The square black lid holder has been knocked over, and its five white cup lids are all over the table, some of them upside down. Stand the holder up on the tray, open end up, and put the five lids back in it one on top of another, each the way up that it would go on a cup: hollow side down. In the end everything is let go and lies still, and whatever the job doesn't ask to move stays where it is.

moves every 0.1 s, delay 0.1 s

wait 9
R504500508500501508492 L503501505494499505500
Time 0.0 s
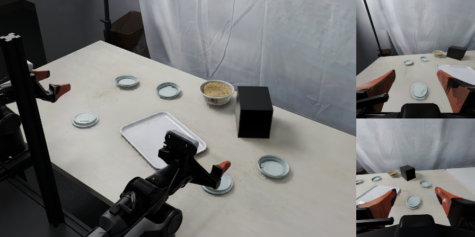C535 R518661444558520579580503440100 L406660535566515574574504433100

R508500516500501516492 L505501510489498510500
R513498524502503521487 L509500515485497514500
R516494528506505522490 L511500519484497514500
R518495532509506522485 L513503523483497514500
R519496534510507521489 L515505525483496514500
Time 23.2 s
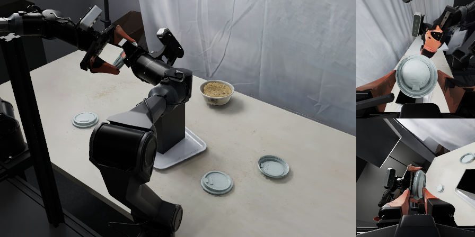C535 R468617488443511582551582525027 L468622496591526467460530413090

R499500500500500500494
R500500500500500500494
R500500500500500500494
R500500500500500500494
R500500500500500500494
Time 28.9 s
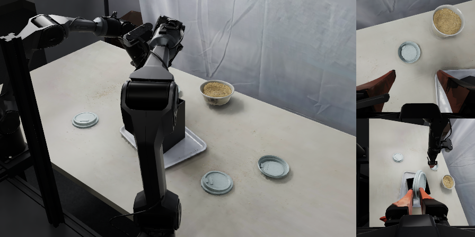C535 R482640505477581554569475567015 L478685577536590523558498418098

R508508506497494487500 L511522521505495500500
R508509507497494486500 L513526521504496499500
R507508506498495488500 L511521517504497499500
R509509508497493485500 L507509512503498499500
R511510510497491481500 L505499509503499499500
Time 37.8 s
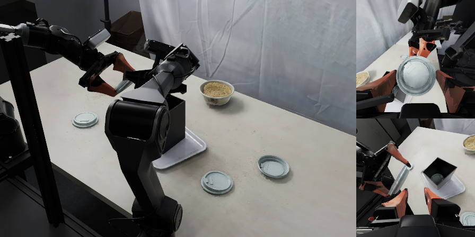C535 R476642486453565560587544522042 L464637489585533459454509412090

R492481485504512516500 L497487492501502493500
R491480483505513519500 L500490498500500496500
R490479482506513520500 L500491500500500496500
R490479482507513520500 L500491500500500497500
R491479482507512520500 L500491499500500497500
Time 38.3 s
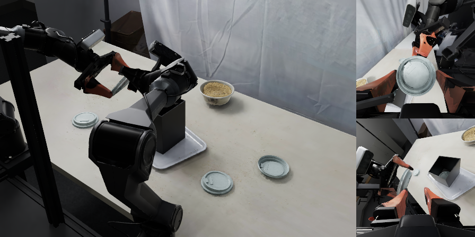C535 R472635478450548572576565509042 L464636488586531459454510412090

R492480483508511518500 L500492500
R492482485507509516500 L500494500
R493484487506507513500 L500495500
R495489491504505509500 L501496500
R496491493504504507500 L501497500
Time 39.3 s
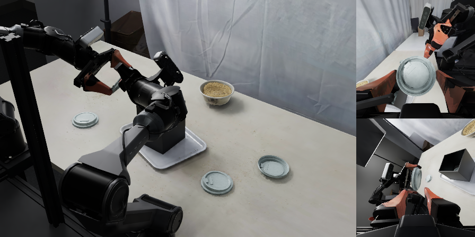C535 R469628471452526584556582506042 L464634488586529459454511412090

R497493495503502504500
R498495497502501502500
R498497498
R498497498
R498497498
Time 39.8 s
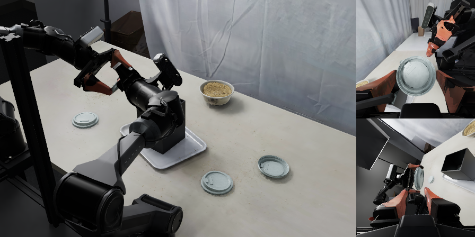C535 R469626470453523585554584507042 L464634488586529459454511412090

R499497499
R499498499
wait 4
R496503509501497497500
R493505515502495494500
R493506519502495492500
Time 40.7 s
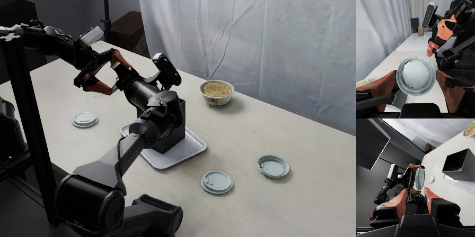C535 R467627472451522584556582510042 L464634488586529459454511412090

R497505517502497493500
R498503515502499496500
R497502514
R497502513
R497502512
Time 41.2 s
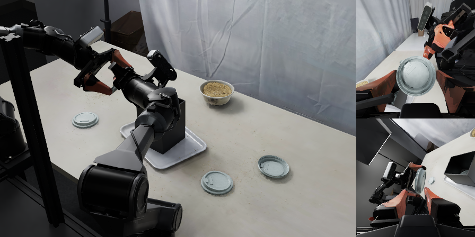C535 R465628476450522584558580513042 L464634488586529459454511412090

R497503511
R497502511
R497502510
R498501508
R499500506
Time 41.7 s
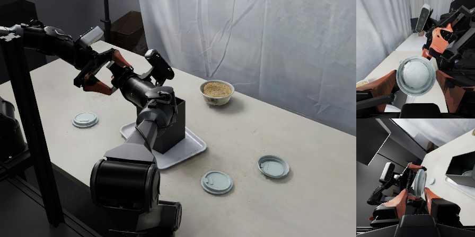C535 R464629479451523584558580513042 L464634488586529459454511412090

R500499504500499498495
R500499503500499498495
R499500503500499498494
R499501503500499498494
R500501502500499498494
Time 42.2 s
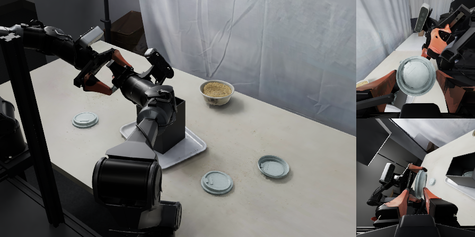C535 R464629480451523584558580513034 L464634488586529459454511412090

R500501501500499499494
R499500500500499499494
R499499500500499499494
R499499500500500500494
R499498500500500501494
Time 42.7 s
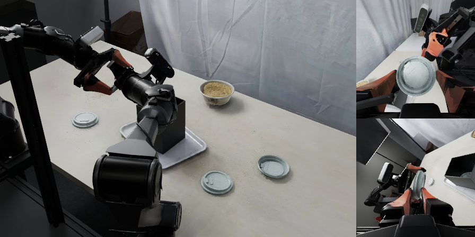C535 R465630480452524584560579512023 L464634488586529459454511412090

R499498499500500501494
R498498499500499501494 L499502499
R497498499500499501494 L499502499
R497498499501499501495 L499502499
R498498499501499501495 L499502499
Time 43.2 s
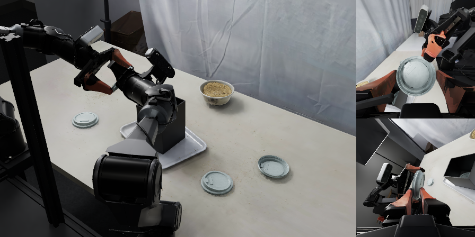C535 R465630480452524584560579512020 L464634488586529459454511412090

R498498499501499501507 L499502499
R498498499
R498499499 L499502499
R498499499 L499502499
L500502499
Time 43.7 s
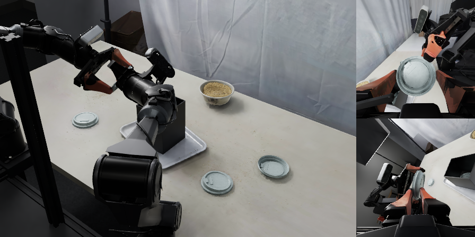C535 R465629480452524584560579512020 L464633488587529459455511412090

L500502499
L500502499
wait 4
L500501499500501500514
L500501499500501500509
L500500501500500500505
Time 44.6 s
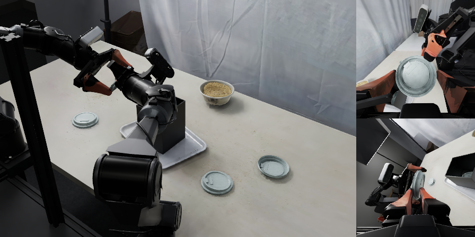C535 R462628480448522583558581514020 L464635487585530458453510412098

R507504503499503498500 L501496504
R508505503499504498500 L501495504
R507504502499503498500 L501495503
R505504502499502498500 L488491509
R504504502 L475487516
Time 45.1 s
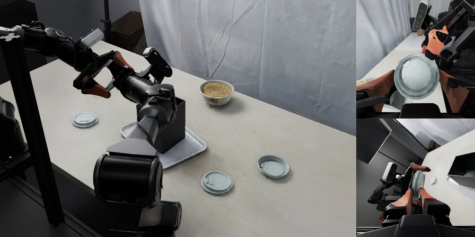C535 R463629480449523583559580514020 L462634489586530458453511412099

R503502501 L470486517
R504503504500499493500 L472503519500495505500
R506505509500497486500 L475519520500490511500
R505503508501497487500 L483520516500491510500
R506504509501495484500 L484523518499488511500
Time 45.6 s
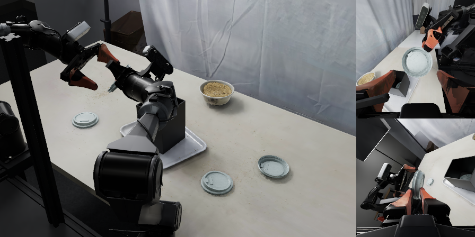C535 R465630482451528583566573515020 L452636495586536464459509409099

R506505510501493482500 L483525523499486512500
R505505508501494485500 L487520519499488510500
R504506508500493484500 L486522522500486510500
R505507509500492482500 L484524525500484511500
R503504507500493486500 L487519521500486509500
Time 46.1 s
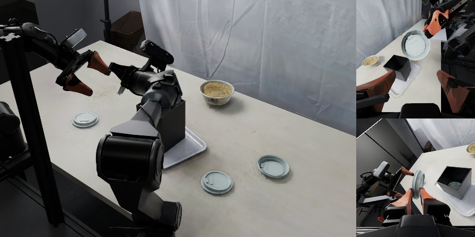C535 R468632487453538580580557520020 L446645502584549477472503404099

R504505507500492485500 L485521523500485510500
R505507509500491483500 L482524526500483511500
R504505507500492486500 L486519521499486508500
R504506507500492485500 L485521522499486509500
R505507508500491483500 L482523525499484510500
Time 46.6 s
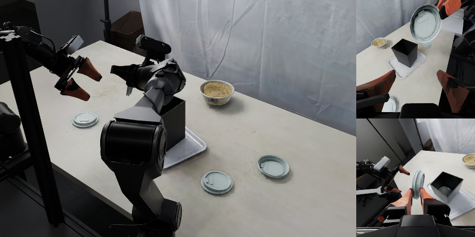C535 R470634490454547575587540528020 L439653510579560490489499401099

R504506506500492487500 L486518521500486508500
R504506507499491486500 L484519522500485509500
R504507508499489483500 L482522526500483510500
R504505506499492487500 L485517521499486508500
R504506506499491486500 L483519523499486509500
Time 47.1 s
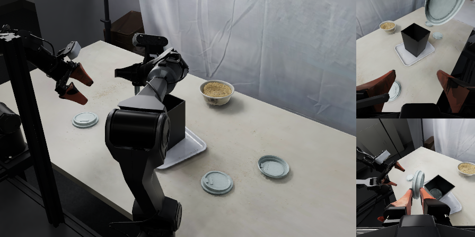C535 R474637494458556571591520537020 L432662517570571503508497400099

R505507508499489484500 L481522525499484510500
R503506506499491487500 L485518520499487508500
R504507507499490486500 L483520522499486509500
R504507508499489484500 L481523526498484511500
R502506506499491487500 L485518521499487509500
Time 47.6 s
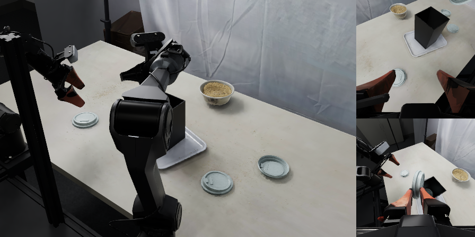C535 R478639498463565567588500548020 L424670525558581513526497404099

R503506506499490486500 L483520522499486510500
R505507508498489484500 L480523525498484511500
R504506506498491487500 L484518520499487509500
R505507506498490486500 L482520522499487510500
R505507507498489484500 L480523524498485511500
